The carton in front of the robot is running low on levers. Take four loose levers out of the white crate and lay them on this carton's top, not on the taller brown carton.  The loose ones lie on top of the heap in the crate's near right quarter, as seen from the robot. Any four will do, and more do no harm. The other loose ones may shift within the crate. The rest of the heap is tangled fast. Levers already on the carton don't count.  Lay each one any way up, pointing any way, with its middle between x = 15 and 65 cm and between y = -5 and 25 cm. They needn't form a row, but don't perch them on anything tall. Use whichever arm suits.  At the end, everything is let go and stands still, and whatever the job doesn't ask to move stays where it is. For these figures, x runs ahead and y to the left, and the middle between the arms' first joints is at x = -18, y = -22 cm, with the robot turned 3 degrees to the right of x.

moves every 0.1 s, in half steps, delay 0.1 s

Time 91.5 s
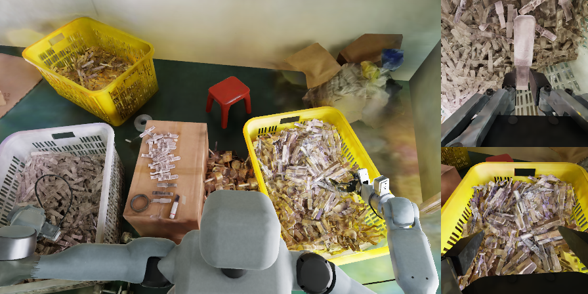C555 R629752392473558577594499534102e640712244 L310792340465593511470500405016e381659285

L570418545500490496490
L578428547501490494490
L580430551501490494490
L570446548500490496490
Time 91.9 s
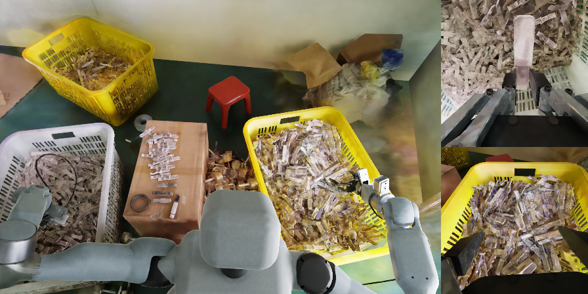C555 R629752392473558577594499534102e640712244 L324776348468594508479501402016e388649283

L560458544500492496490
L559466537498494496490
L534476523
L538482526500496498490
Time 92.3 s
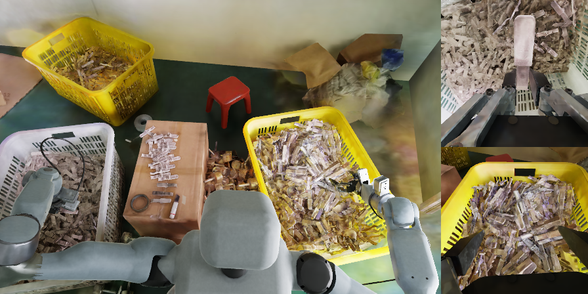C555 R629752392473558577594499534102e640712244 L335768356470595506485501401016e390646284

L552480529500492496490
L562472542500494496490
L538482524
L538488526500496498490
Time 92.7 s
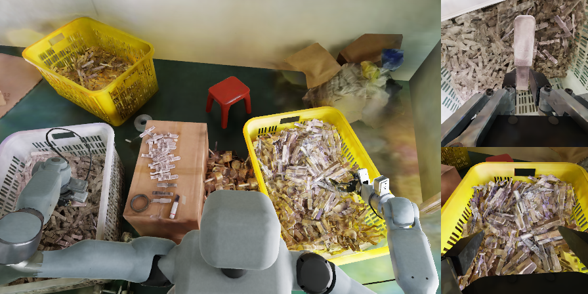C555 R629752392473558577594499534102e640712244 L345763362472596504490501400016e391645286

L552490529498492498490
L564486542500492496490
L544494526
L542498526500496498490
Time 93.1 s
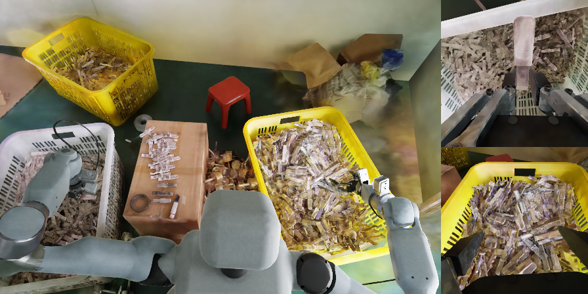C555 R629752392473558577594499534102e640712244 L354761368473596503496502400016e391644289

L553500531498494496490
L567500540498494496490
L540500526
L542506524500498498490
